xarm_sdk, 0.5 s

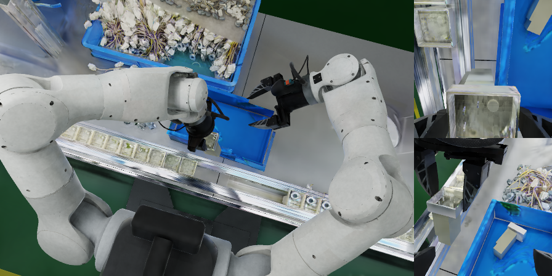R 411 -104 312, -32 71 -63, 94 34 -10, 79. L 311 -4 250, -10 -28 -96, 100 -2 -10, 51. Camera 100 -56 1114, 24 7 -97, 28 -96 1
right.set_servo_cartesian([411.4, -104.5, 312.0, -170.8, -50.6, 102.5])
right.set_gripper_position(843)
left.set_servo_cartesian([311.3, -3.9, 250.0, -174.3, 16.1, 90.6])
left.set_gripper_position(542)

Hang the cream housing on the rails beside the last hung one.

right.set_servo_cartesian([411.3, -104.2, 311.8, -170.8, -50.6, 102.6])
right.set_gripper_position(849)
left.set_servo_cartesian([250.8, -17.7, 222.1, -165.9, -0.4, 89.3])
left.set_gripper_position(406)
